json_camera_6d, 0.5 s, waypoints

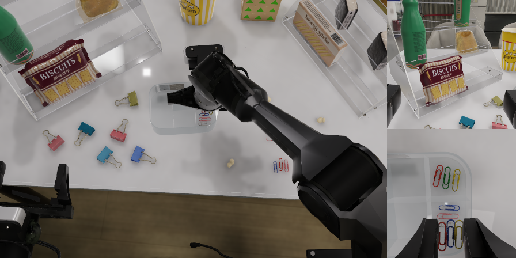R 28 -53 853, -1 14 99, 100 -6 2, 19. L -277 71 693, 5 -92 39, 100 7 4, 90. Camera 850, 0 -36 -93
{"right": {"position": [0.028, -0.053, 0.853], "rotation": [-0.058, -0.988, 0.144, 0.998, -0.056, 0.019], "gripper": 0.019}, "left": {"position": [-0.277, 0.071, 0.693], "rotation": [0.064, -0.389, -0.919, 0.997, 0.070, 0.040], "gripper": 0.090}}

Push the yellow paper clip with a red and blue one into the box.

{"right": {"position": [0.027, -0.054, 0.854], "rotation": [-0.063, -0.990, 0.127, 0.998, -0.061, 0.020], "gripper": 0.017}, "left": {"position": [-0.277, 0.071, 0.693], "rotation": [0.063, -0.389, -0.919, 0.997, 0.070, 0.039], "gripper": 0.090}}
